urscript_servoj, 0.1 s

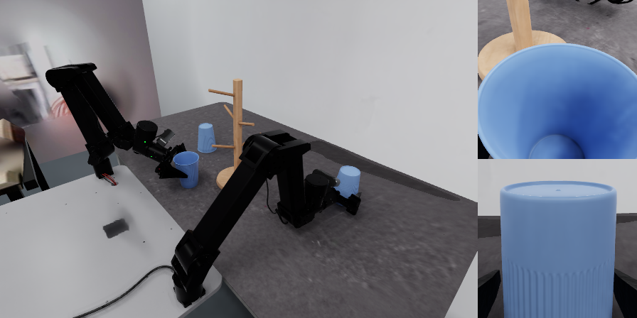R joints -4 133 58 72 0 0, 557 -365 43, 99 -10 -8, -10 -100 0, 88. L joints -51 80 14 42 -1 0, 212 34 70, 56 -73 -39, -79 -62 1, 88. Camera -140 -642 554, 56 65 -52, 76 -65 0
servoj([-0.0742, 2.3226, 1.0109, 1.2586, -0.0036, 0.0087]) # right
rq_move(0) # right
servoj([-0.8874, 1.3896, 0.2474, 0.7265, -0.0112, -0.0061]) # left
rq_move(0) # left

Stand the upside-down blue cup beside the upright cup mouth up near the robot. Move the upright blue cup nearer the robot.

servoj([-0.0766, 2.3346, 1.0170, 1.2563, -0.0063, 0.0152]) # right
rq_move(67) # right
servoj([-0.8885, 1.4043, 0.2504, 0.7429, -0.0185, -0.0131]) # left
rq_move(70) # left
